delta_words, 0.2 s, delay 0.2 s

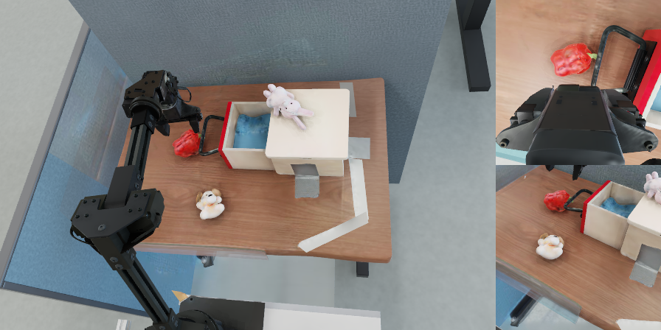R -280 643 418, -13 99 1, 99 13 7, 51. Camera 767, -20 88 44, 98 22 0

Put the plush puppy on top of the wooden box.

R right 11 down 12 near 29 ccw 4 tipright 2
